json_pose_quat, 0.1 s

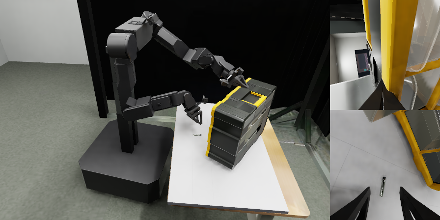R 513 -138 79, 53 -13 -84, 47 -78 42, 47. L 732 -85 309, 86 -39 -34, -31 14 -94, 0. Base. Camera 612 -1217 888, -22 80 -56, 96 27 0
{"right": {"position": [0.513, -0.138, 0.079], "rotation": [0.149, 0.911, 0.300, 0.242], "gripper": 0.047}, "left": {"position": [0.732, -0.085, 0.309], "rotation": [0.312, -0.445, 0.687, -0.483], "gripper": 0.000}, "base": [0.000, 0.000, 0.000]}

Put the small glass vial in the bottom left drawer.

{"right": {"position": [0.510, -0.156, 0.081], "rotation": [0.108, 0.933, 0.271, 0.210]}, "left": {"position": [0.726, -0.084, 0.280], "rotation": [0.299, -0.450, 0.702, -0.464]}, "base": [0.000, 0.000, -0.001]}
